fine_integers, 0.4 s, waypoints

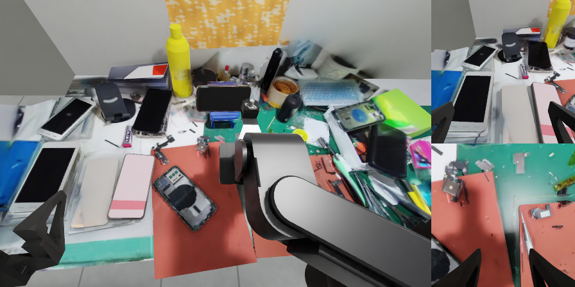R 517 -87 75, 35 -1 -94, -3 -100 -1, 49. L 441 242 148, 94 2 -35, 2 -100 0, 99. Camera 364 -4 422, 52 -9 -85, -6 -100 7
51680,-8720,7519,-30891,561,-5620,4899,44063,24194,14788,-25633,-276,-17871,9918

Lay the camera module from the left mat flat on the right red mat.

58676,-1010,5132,-30880,5500,-7728,4954,44063,24194,14788,-25633,-276,-17871,9917
